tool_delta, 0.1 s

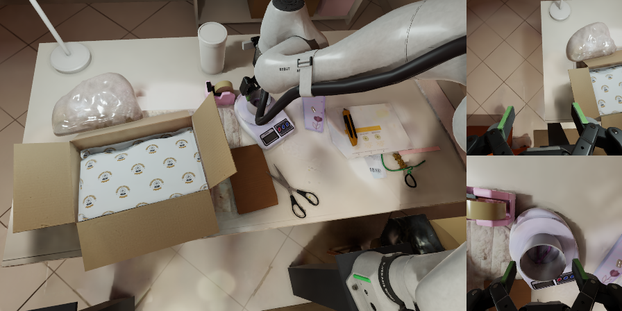R 148 713 523, 0 100 2, 93 -1 37, 90. L -587 397 152, -8 87 48, 99 0 17, 91. Camera 809, 7 92 39, 100 -8 0

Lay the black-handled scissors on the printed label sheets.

R457495450501497495460 L500500500500500500501
